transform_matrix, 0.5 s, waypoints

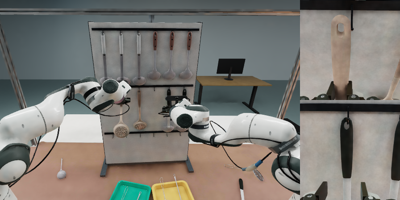R 599 -127 596, 97 6 -24, 6 -100 1, 51. L 601 200 620, 81 4 -58, 6 -100 1, 20. Camera -394 -2 1057, 92 1 -38, 2 -100 0
right matrix: 0.242 0.064 0.968 0.599 0.023 -0.998 0.061 -0.127 0.970 0.008 -0.243 0.596; gripper: 0.051
left matrix: 0.583 0.058 0.810 0.601 0.041 -0.998 0.043 0.200 0.811 0.008 -0.584 0.620; gripper: 0.020

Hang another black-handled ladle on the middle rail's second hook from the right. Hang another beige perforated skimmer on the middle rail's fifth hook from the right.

right matrix: 0.243 0.064 0.968 0.599 0.022 -0.998 0.061 -0.127 0.970 0.006 -0.244 0.596
left matrix: 0.372 0.080 0.925 0.600 0.038 -0.997 0.071 0.203 0.927 0.008 -0.374 0.617; gripper: 0.000
